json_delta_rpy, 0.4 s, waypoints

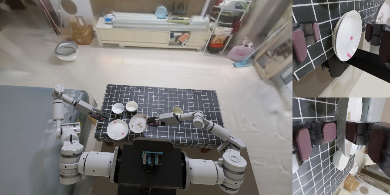R 406 36 144, 1 85 -53, 1 53 85, 17. L 441 420 100, -14 -78 -61, -10 -61 79, 102. Camera -118 22 1388, 53 3 -84, 7 -100 1

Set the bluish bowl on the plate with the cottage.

{"right": {"position": {"x": -22.1, "y": 116.8, "z": 2.2}, "rotation": {"roll": 0.0, "pitch": 0.0, "yaw": 3.8}, "grip": 0.16}, "left": {"position": {"x": 113.6, "y": -19.6, "z": 4.8}, "rotation": {"roll": 13.8, "pitch": -3.1, "yaw": 3.2}, "grip": 0.97}}
